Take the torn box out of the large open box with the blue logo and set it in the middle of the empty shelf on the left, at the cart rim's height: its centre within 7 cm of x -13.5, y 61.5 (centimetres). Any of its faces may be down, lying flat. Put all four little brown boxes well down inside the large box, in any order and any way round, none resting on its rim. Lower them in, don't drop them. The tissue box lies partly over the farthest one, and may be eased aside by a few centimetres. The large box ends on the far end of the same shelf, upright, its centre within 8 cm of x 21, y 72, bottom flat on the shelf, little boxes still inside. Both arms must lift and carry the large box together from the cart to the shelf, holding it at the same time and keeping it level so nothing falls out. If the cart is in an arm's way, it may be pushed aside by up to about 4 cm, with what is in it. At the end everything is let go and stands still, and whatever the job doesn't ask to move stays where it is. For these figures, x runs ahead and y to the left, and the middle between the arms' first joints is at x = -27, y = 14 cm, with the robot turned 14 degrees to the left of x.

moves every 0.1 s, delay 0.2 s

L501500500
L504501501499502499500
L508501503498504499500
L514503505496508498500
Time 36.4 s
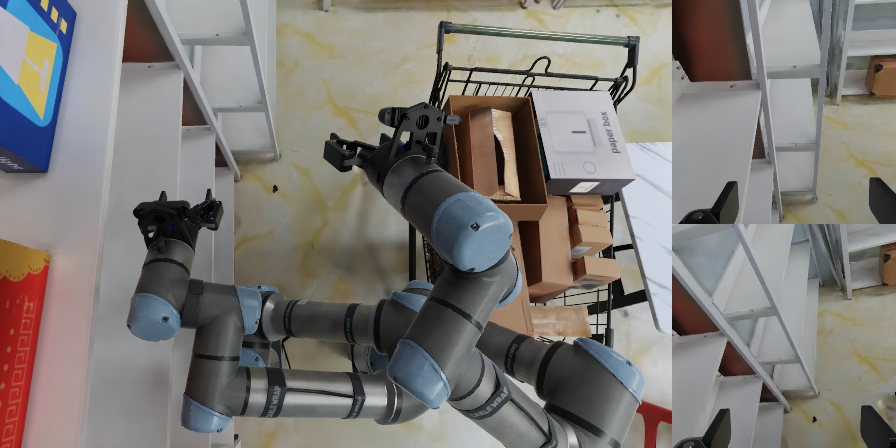C574 R514651332467565569594530517088 L432700325492553585600502508088

L520503507495511497500
L526505509493514497500
L532507511491517496500
L538510514490520496500
L543512516488523497500
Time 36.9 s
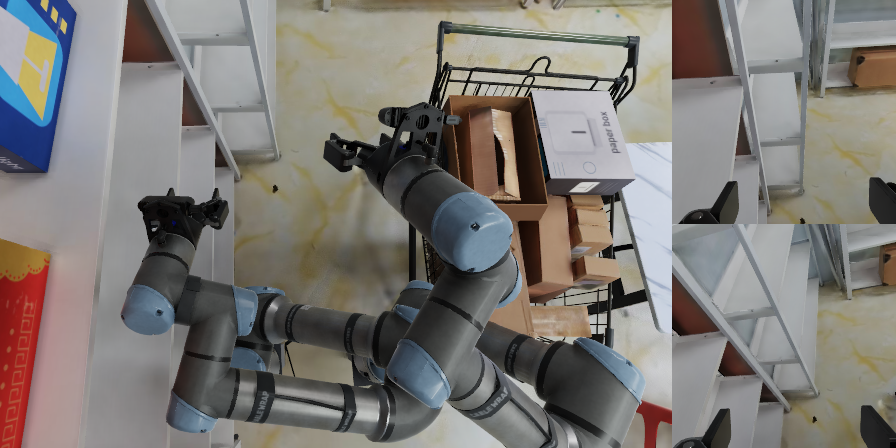C574 R514651332467565569594530517088 L437701326501556583600500500088

L549516519487525497500
L554519521485527498500
L560523523484529499500
L567527525483531501500
L574531526483532503500
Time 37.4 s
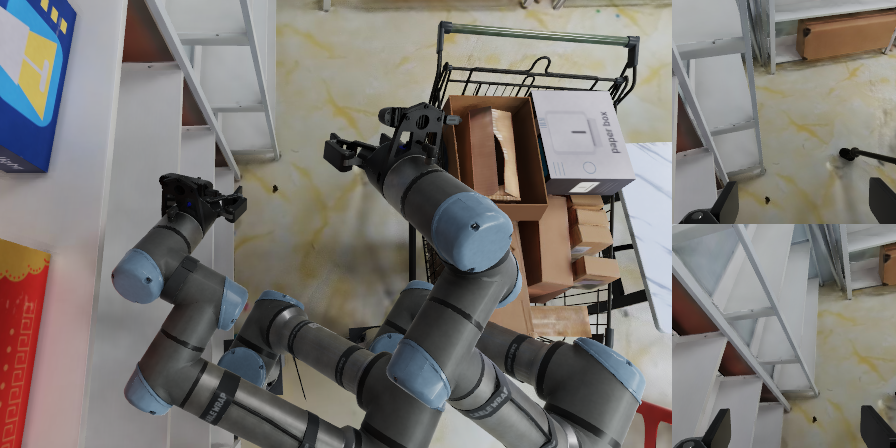C574 R514651332467565569594530517088 L450705331522566572597494476088

L581535527483533505500
L589540526483534506500
L597544524484534508500
L606549520484534510500
L613553515486534512500
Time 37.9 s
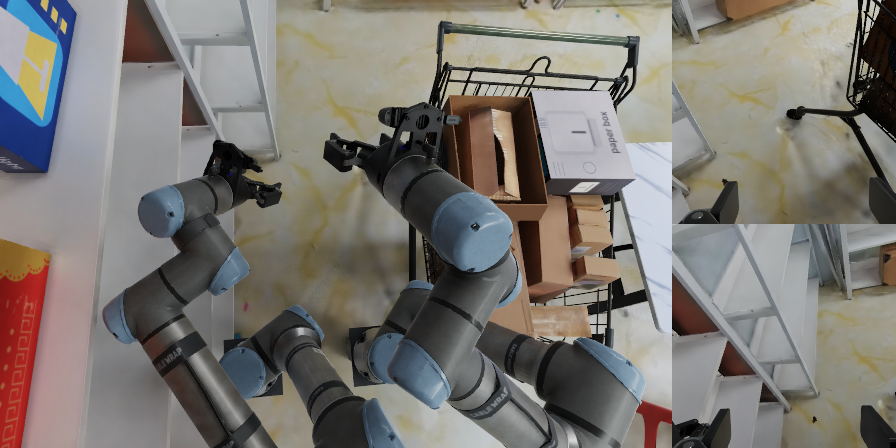C574 R514651332467565569594530517088 L472714339540578548584490447088

L620556509487534513500
L593544504491526510500
L597546498492526511500
L601549491493526512500
L611554483494528513500
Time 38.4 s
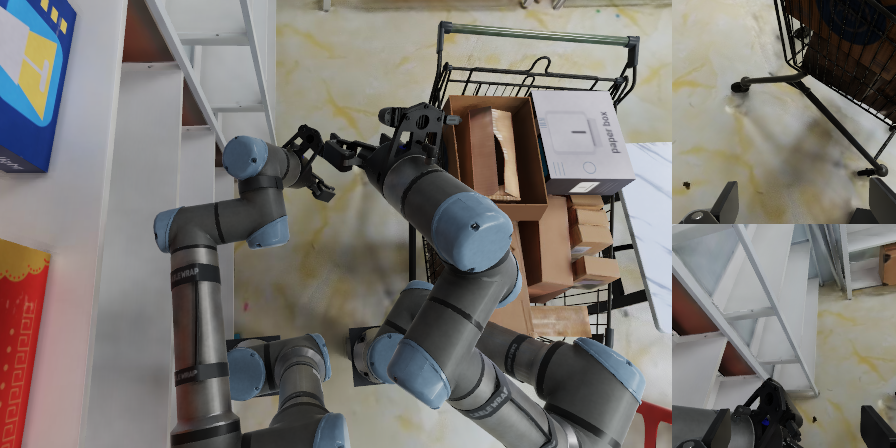C574 R514651332467565569594530517088 L504729343543588522563488423088

L589544484496522511500
L592546477497522511500
L594548470498522511500
L599552463498523512500
L601554456499524512500
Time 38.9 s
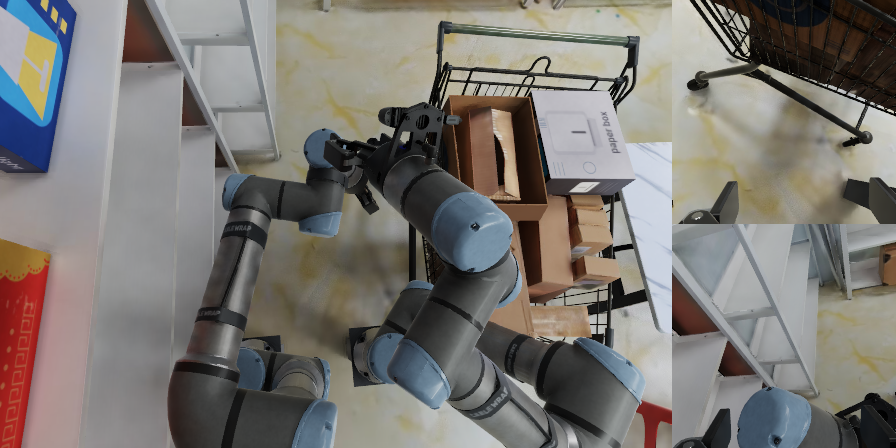C574 R514651332467565569594530517088 L533743340536593506542490410088

L597554452500523512500
L589551450501521511500
L578546451501518509500
L565539455502516508500
L551531462501512506500
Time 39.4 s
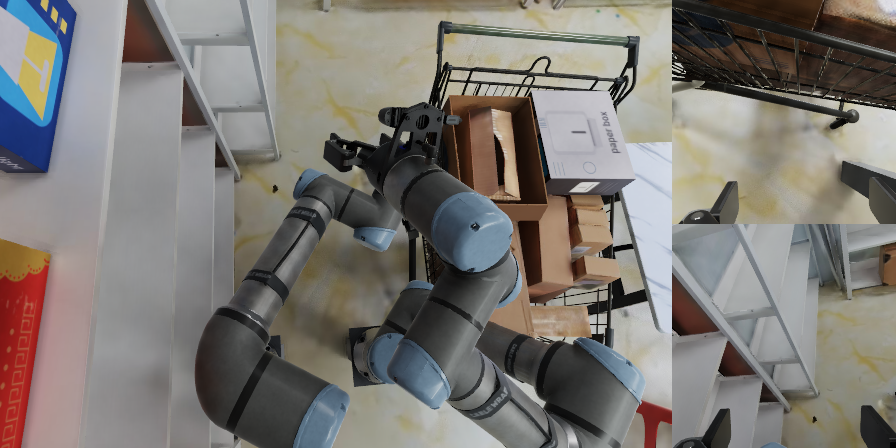C574 R514651332467565569594530517088 L562759327524597498521492403088

L536522472501509504500
L523514482501506503500
L513508490501503502500
L507504495
L504502498
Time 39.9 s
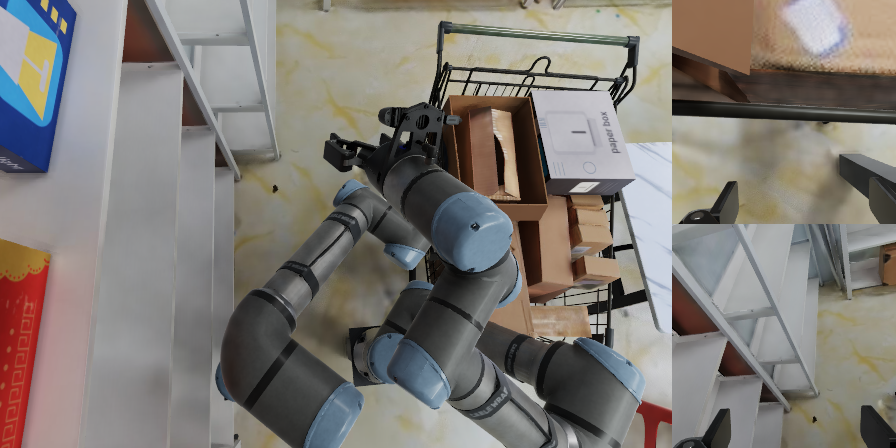C574 R514651332467565569594530517088 L576768317518598496509494401088

L502501499
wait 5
L506500500
L512500500
L518500500
L521500500
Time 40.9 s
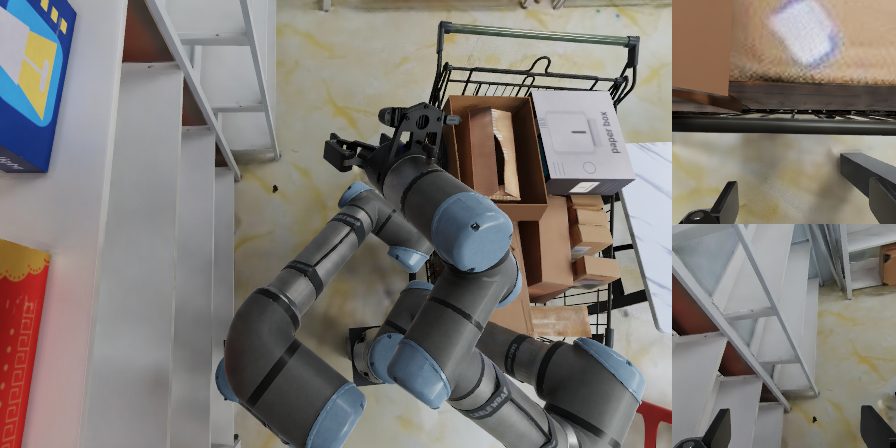C574 R514651332467565569594530517088 L578769316517598497509495400088

L521501500499499500500
L518501500
L515501500
L513500500
L512500500
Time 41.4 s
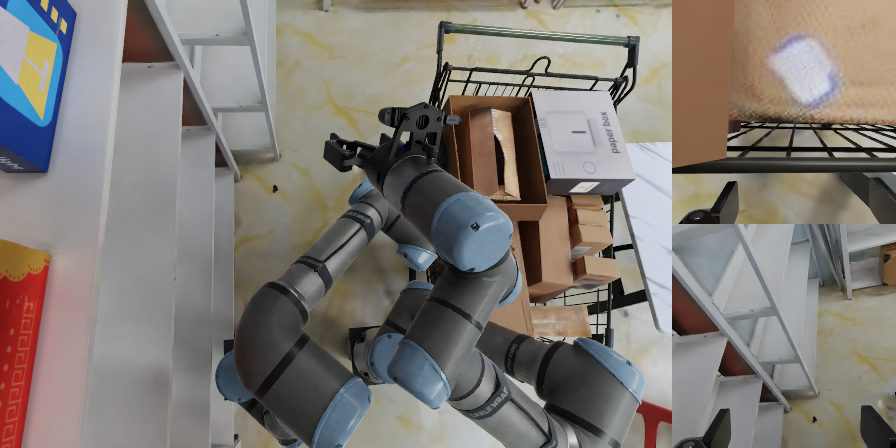C574 R514651332467565569594530517088 L583769316517598497509495401088

L512499500
L511499500
L511499499
L510499499
L510500500
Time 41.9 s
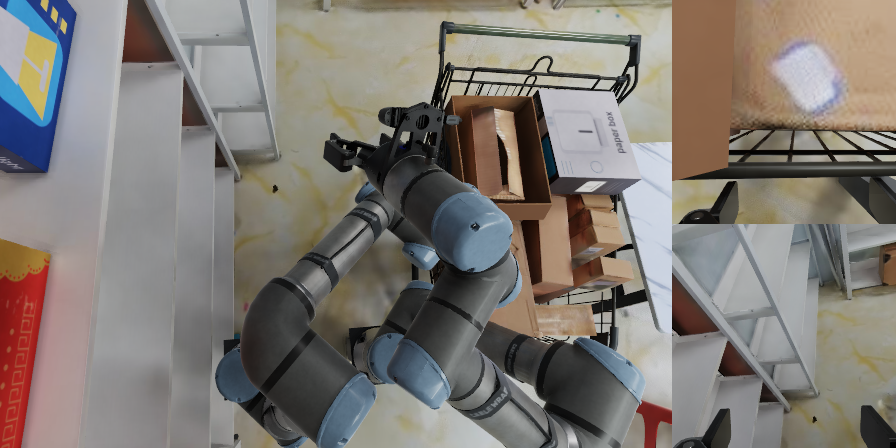C574 R514651332467565569594530517088 L587769316517598496510495401088

L510500500
L510500500
L510500500
L511499500
L511499500
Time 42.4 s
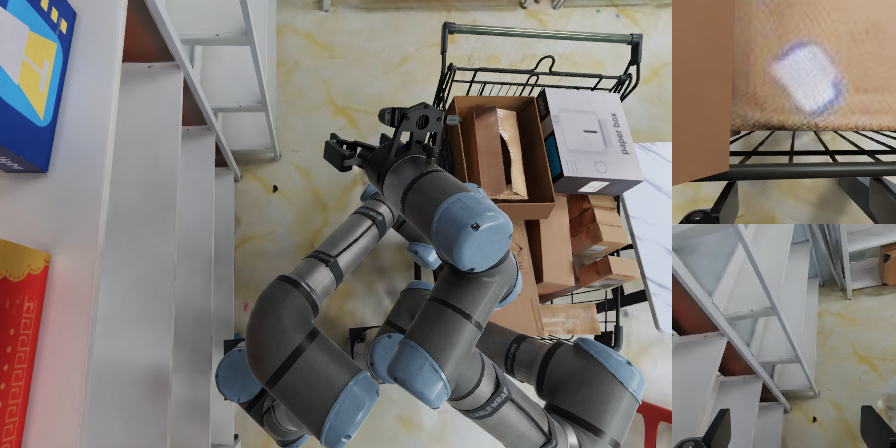C574 R514651332467565569594530517088 L590769316517598496510495401088

L511499500
L511499500
L511499500
L511499500
L508500500
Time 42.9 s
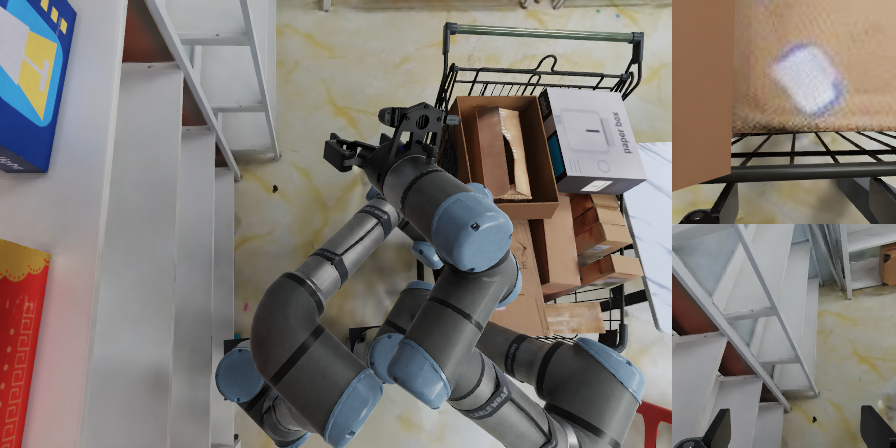C574 R514651332467565569594530517088 L592769316517598496510494401088

L506500500
L501498500
L498497500
L495496500
L494495500
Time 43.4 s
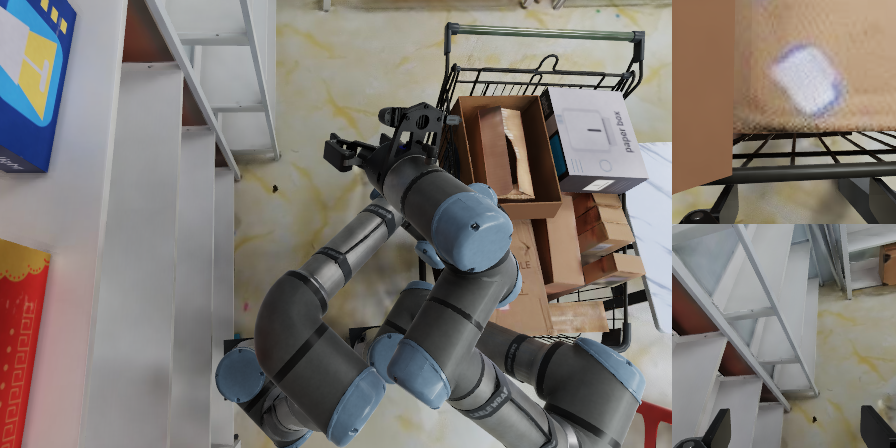C574 R514651332467565569594530517088 L594769316517598496510495401088

L492495499
L492496499
L493497499
L493497499
L494497499
L494497499
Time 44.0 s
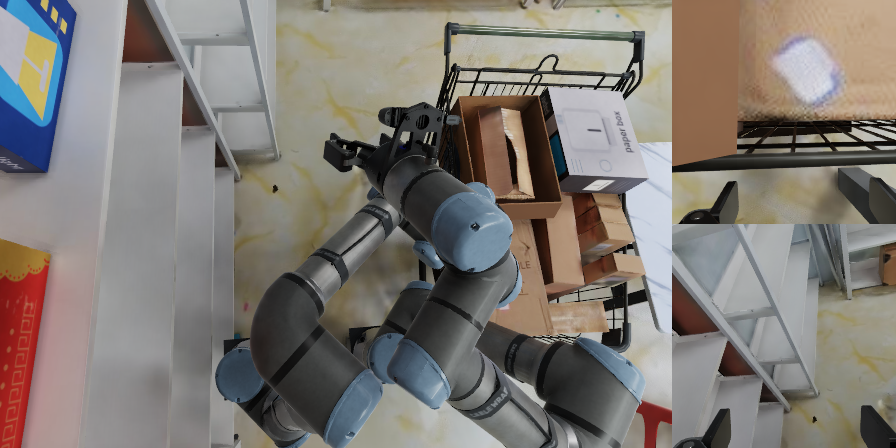C574 R514651332467565569594530517088 L593768316517598496510495401088

L495497499
L495497500
L495498500
L495498500
L495498499
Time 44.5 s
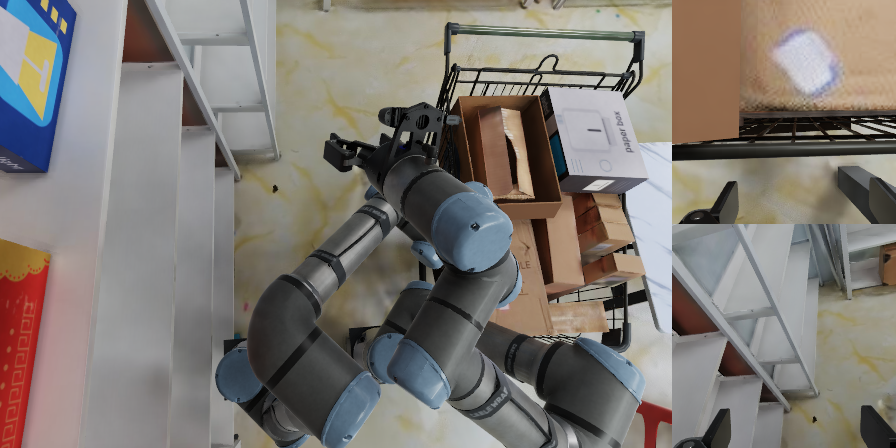C574 R514651332467565569594530517088 L591767316517598496510495401088

L495498499
L495498499
L495497499
L496497499
L496498499
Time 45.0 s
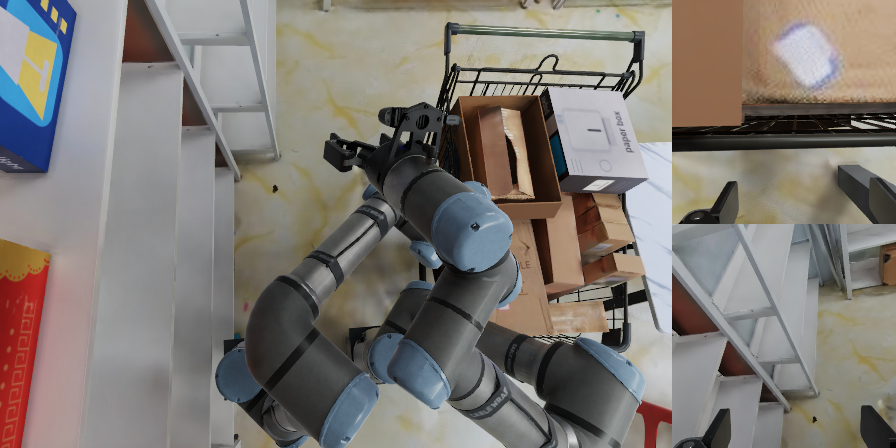C574 R514651332467565569594530517088 L590766316517598496510495401088

L497499499
L498499500
hold
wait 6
R501500501
R504501504499502499500
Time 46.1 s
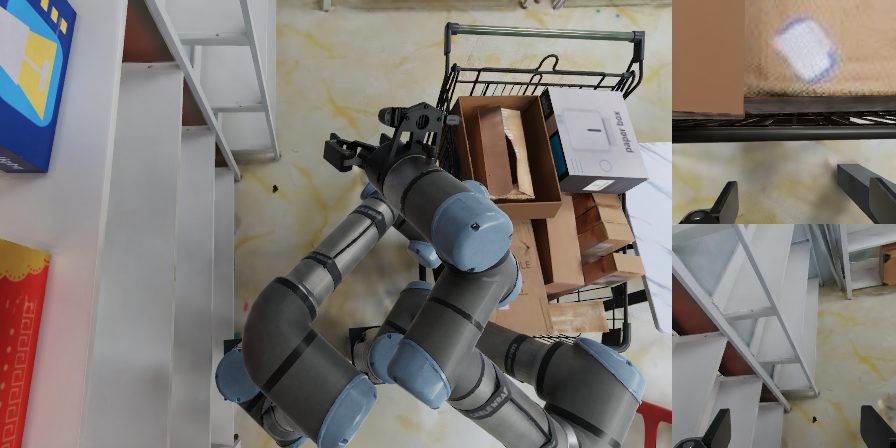C574 R514651332467565569594530517088 L589766316517598496509494401088

R509503508498504499500
R515506514497506498500
R522508520496509497500
R531511526494512496500
R540514531493515496500
R549517536491518495500
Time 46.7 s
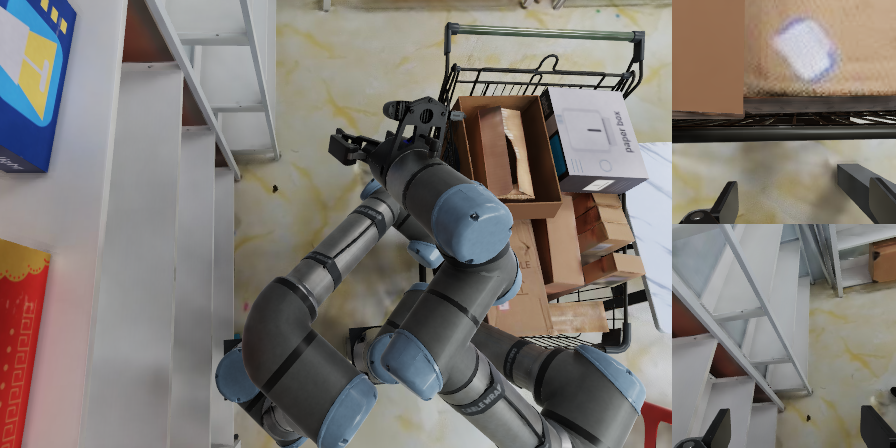C574 R517652335471566569595529512088 L589766316517598496509494401088

R560521540490520496500
R571524542488522496500
R583527543487524497500
R595530542486526498500
R608534540485527500500
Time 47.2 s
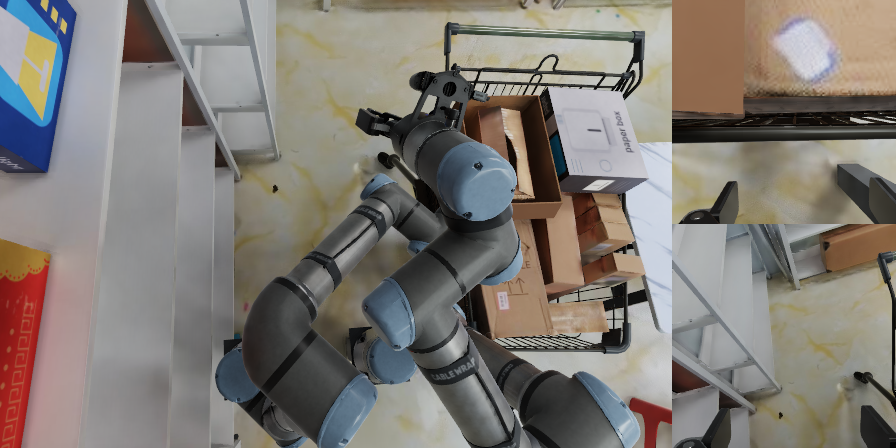C574 R533657346487574566596525492088 L589766316517598496509494401088

R621537535485529502500
R596529525488522502500
R605532518488523503500
R616535511488524505500
R634540503487527507500
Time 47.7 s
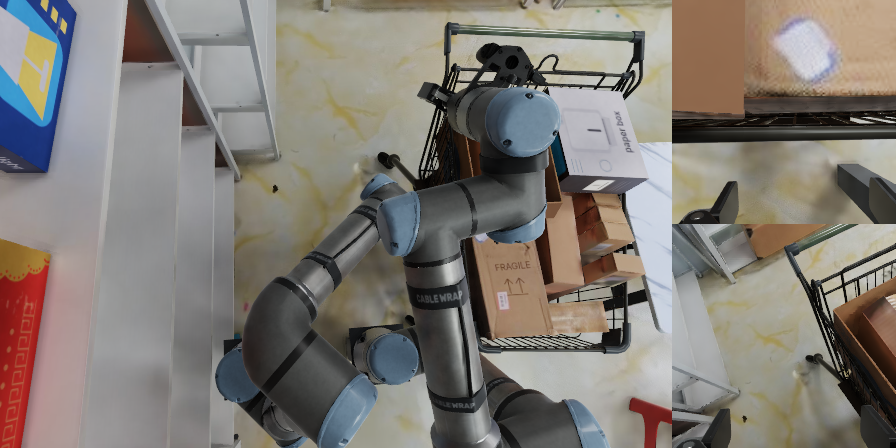C574 R563667358504583556590521462088 L589766316517598496510494401088

R609533499490522506500
R620536489490524507500
R629539478490526509500
R604532479492520507500
R617536468492523509500
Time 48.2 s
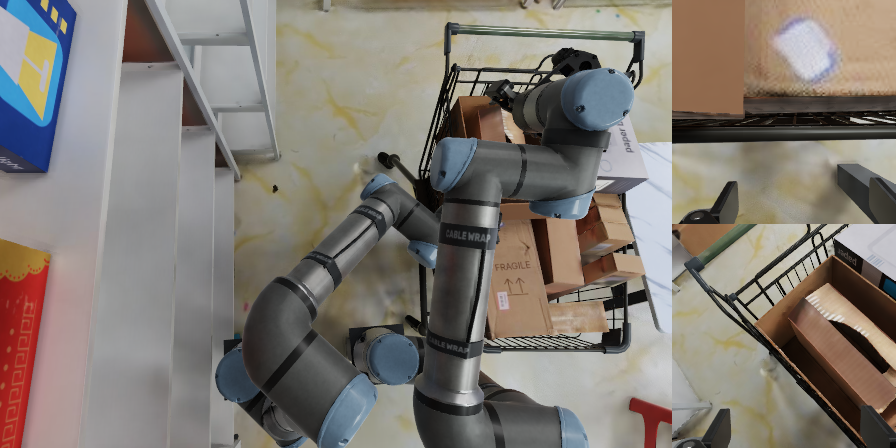C574 R598677359511589544577520439088 L589766316517598496510494401088

R626540455493525511500
R601533461495520509500
R611537447495522510500
R616541433496524511500
R593533444497519509500
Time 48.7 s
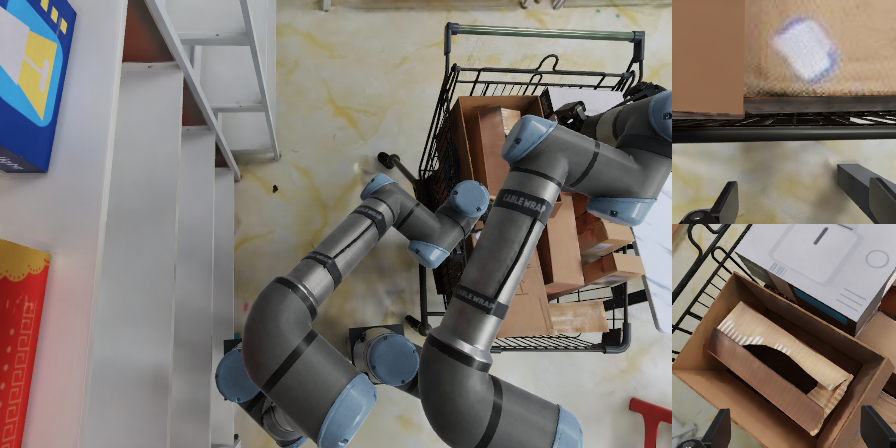C574 R633688350512593533558521421088 L589766316517598496510494401088

R599537430498521510500
R601539418499522511500
R579531433499518509500
R582534421500519510500
R581536413501520510500
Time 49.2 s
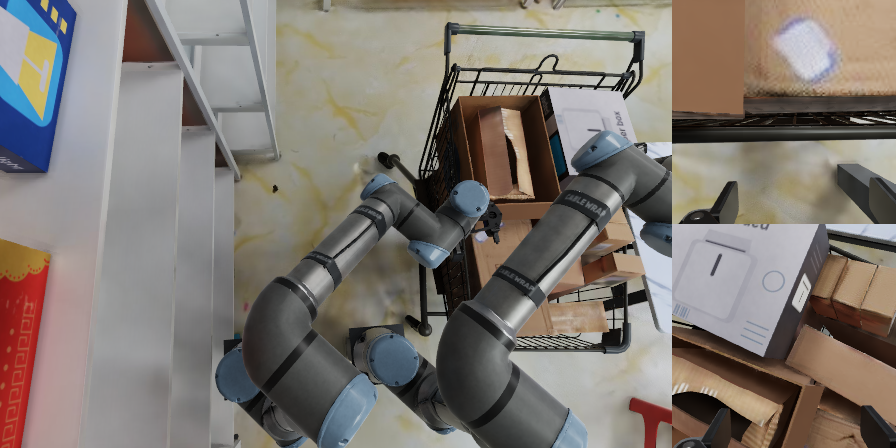C574 R664699330509596528537523410088 L589766316517598496510494401088

R582538402501521511500
R563531421501517508500
R558530418502517508500
R551529420502516507500
R547528420503515507500
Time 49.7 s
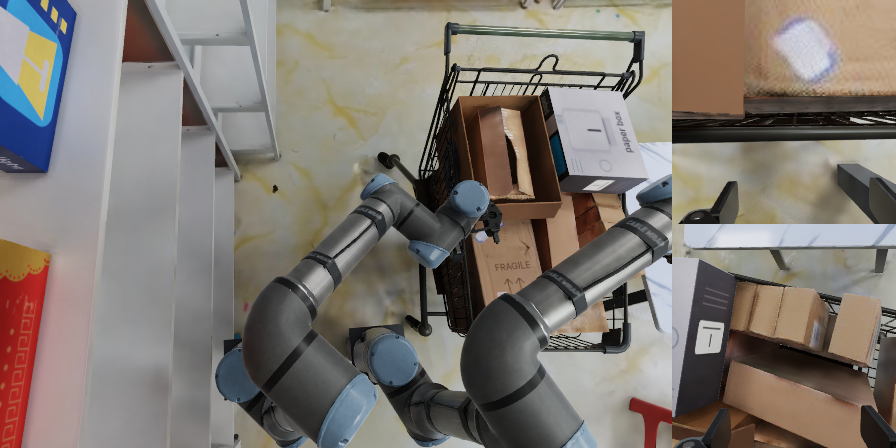C574 R688709305505596527515527405088 L589766316517598496510494401088

R541526424503514506500
R533522435502512505500
R523516451502509504500
R515511469501506503500
R508506482501503502500
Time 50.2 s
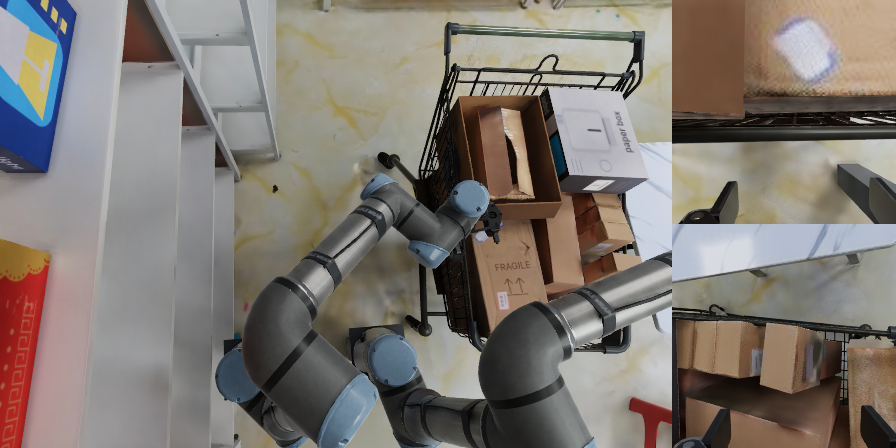C574 R701717283503596529499529404088 L589766316517598496510494401088

R504504491
R502502496
R501501498
hold
hold
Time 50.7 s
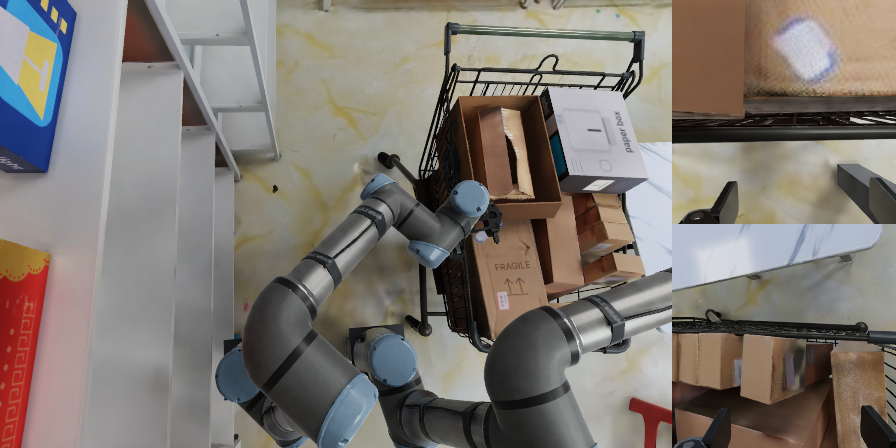C574 R704719277502595530495530405088 L589766316517598496510494401088

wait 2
L500490499
L500463497
L497426493
L493390485
L486367477
L486391479
L482395475
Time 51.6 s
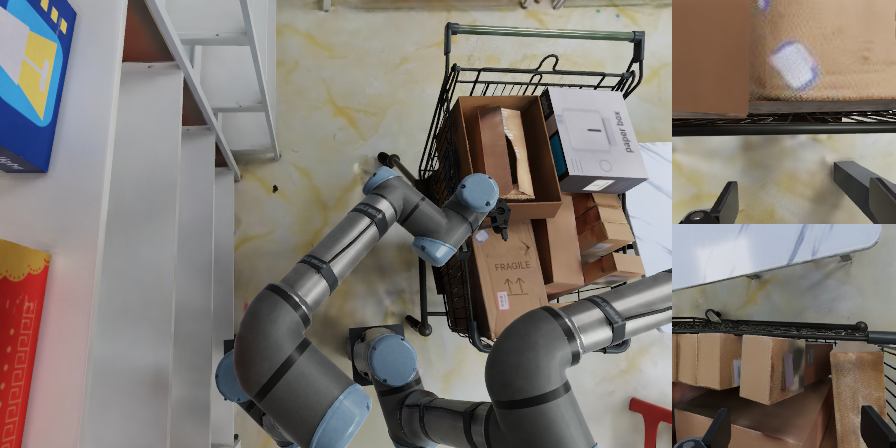C574 R704719277502595530495530405088 L589751315517598496509494401088

L483418477
L487441482
L491463488
L495479493
L498490496
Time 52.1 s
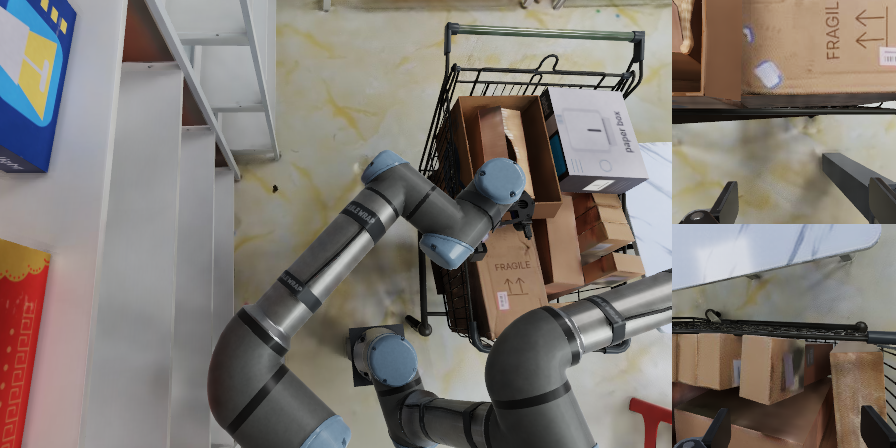C574 R704719277502595530495530405088 L584722308517598496509494401088

L499495498
L499497499
hold
hold
hold
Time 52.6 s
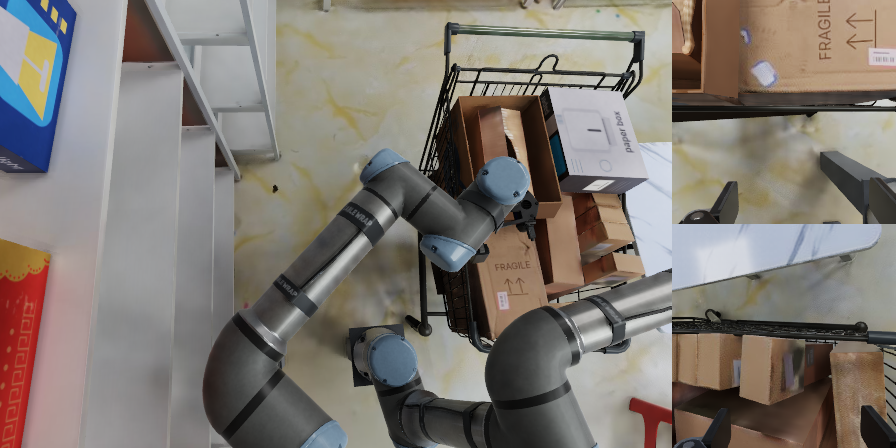C574 R704719277502595530495530405088 L583719307517598496509494401088

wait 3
L502501502501501500500
L504502506503504500500
L509504512506510502500
L515506518509516503500
L522508526512523505500
L528509532515529507500
